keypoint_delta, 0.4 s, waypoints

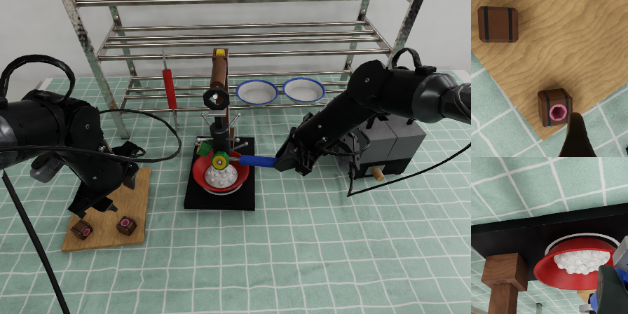R 88 420 389, -53 84 13, -25 0 -97, 20. L -214 434 321, -4 97 22, 47 -18 87, 43. Camera 528, 0 72 69, 100 1 0

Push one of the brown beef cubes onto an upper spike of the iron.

R500500500495500481505500519 L478534461418494491423472496
